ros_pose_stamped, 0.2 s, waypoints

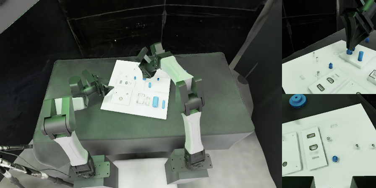R 484 -63 80, 29 61 -74, 87 -49 -6, 12. L 439 146 86, 54 -83 -14, -84 -55 1, 53. Camera -117 -12 889, 51 -2 -86, -7 -100 -2
right_pose: {position: {x: 0.4836, y: -0.0627, z: 0.0804}, orientation: {x: -0.809, y: -0.462, z: -0.298, w: 0.207}}
right_gripper: {position: 0.0117}
left_pose: {position: {x: 0.4387, y: 0.1459, z: 0.0859}, orientation: {x: 0.666, y: -0.355, z: 0.575, w: 0.317}}
left_gripper: {position: 0.0530}

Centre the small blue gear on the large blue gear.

right_pose: {position: {x: 0.4649, y: -0.0598, z: 0.1126}, orientation: {x: -0.758, y: -0.531, z: -0.308, w: 0.220}}
right_gripper: {position: 0.0052}
left_pose: {position: {x: 0.4153, y: 0.1137, z: 0.0929}, orientation: {x: 0.627, y: -0.397, z: 0.566, w: 0.358}}
left_gripper: {position: 0.0472}
